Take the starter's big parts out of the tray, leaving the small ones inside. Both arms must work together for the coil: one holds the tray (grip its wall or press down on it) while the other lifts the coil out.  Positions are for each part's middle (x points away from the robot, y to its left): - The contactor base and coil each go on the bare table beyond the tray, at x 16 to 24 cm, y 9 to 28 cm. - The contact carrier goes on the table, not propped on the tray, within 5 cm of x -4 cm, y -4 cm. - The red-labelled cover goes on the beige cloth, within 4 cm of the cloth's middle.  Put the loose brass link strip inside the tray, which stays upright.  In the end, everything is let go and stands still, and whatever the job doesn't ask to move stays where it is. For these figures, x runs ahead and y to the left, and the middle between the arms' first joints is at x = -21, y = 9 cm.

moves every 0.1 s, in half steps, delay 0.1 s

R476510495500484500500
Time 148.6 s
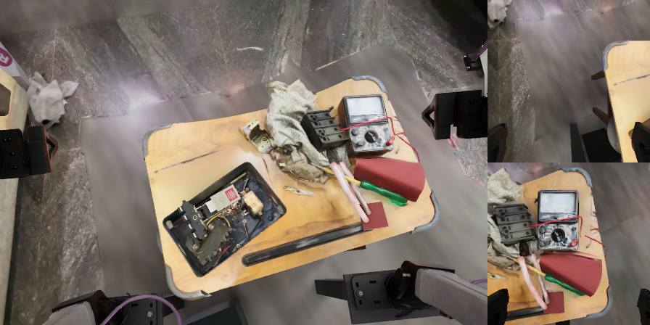C571 R588626317495589546600501509090 L412626299495587549599499511090

R451520489500468500500
R429526484500454500500
R419522483504446502500
R419516483506444502500
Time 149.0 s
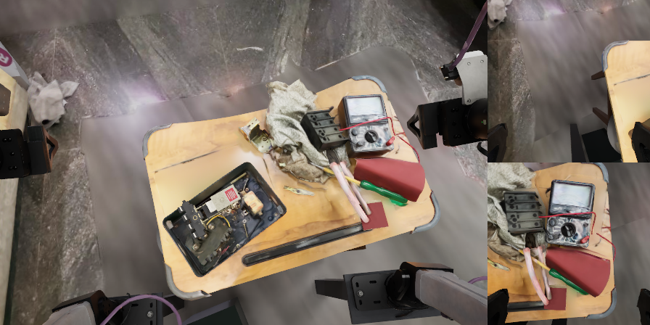C571 R581631315490590542597500523090 L412626299495587549599499511090

R419516485506444504500
R417518485506442504500
R417520483506442504500
R415520481504442504476
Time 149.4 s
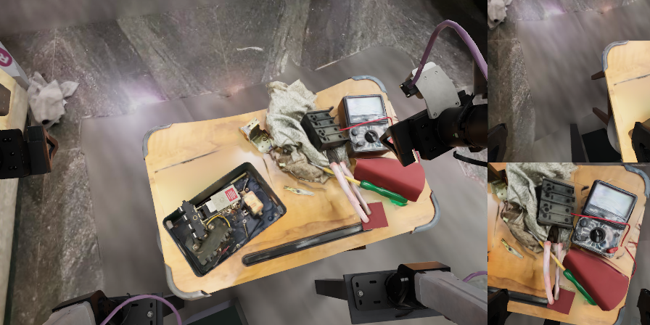C571 R569635313479590538587500549090 L412626299495587549599499511090

R417518481506442506476
R417518483504444506488
R417522481502444506500
R415524481502442504500
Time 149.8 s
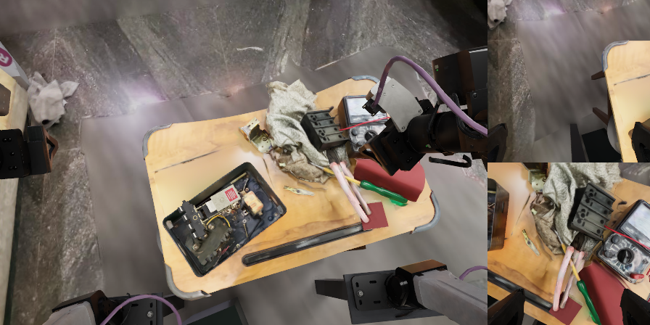C571 R557639310469590532570499571067 L412626299495587549599499511090

R417528481500442504500
R417530481500442504500
R419530481500444504500
R417530479498444504500
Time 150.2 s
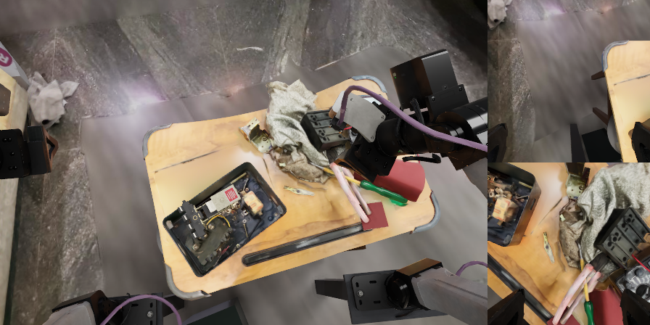C571 R545644308461590522548499588067 L412626299495587549599499511090

R419530479498442504500
R418528477498442506500
R418524477498442506500
R416518477500442508500
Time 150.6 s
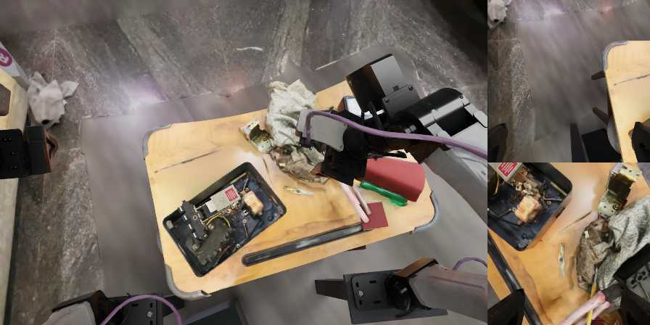C571 R533650305458590509521500598067 L412626299495587549599499511090

R415516479500442508500
R415512481500442508500
R415512479500442508500
R416514477500442508500
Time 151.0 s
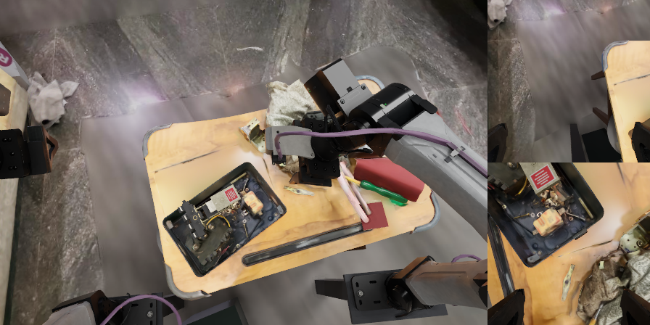C571 R521655302457590496494501600067 L412626299495587549599499511090

R418516473498442508500
R422516475496442508500
R432514474496446506500
R452508475494458504500
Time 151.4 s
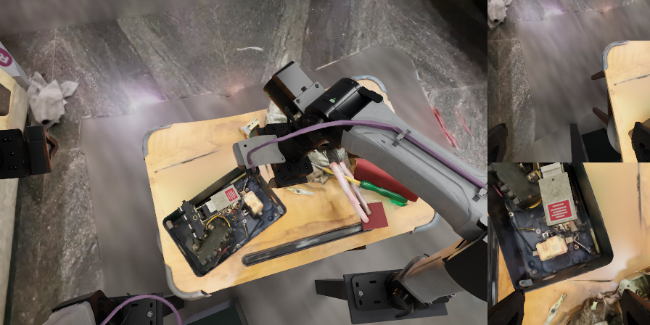C571 R508659301458590486466499594067 L412626299495587549599499511090

R468510470494470502500
R476512469492478502500
R476514471490482501500
R476516475490486501500
